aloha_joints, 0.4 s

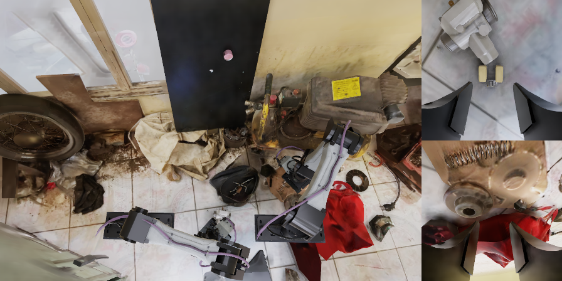R joints -30 176 65 27 6 -70, 205 -405 115, 4 -14 -99, 65 -75 13, 46. L joints -108 194 69 51 -32 -59, -9 -13 58, 43 -39 -81, -69 -72 -2, 63. Camera -43 20 1324, 36 0 -93, 2 -100 1
[-1.877, 3.388, 1.212, 0.894, -0.557, -1.022, 0.72, -0.517, 3.077, 1.134, 0.475, 0.103, -1.227, 0.53]

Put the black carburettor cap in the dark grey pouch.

[-1.877, 3.389, 1.212, 0.894, -0.556, -1.022, 0.73, -0.646, 3.109, 1.330, 0.260, 0.163, -1.586, 0.53]
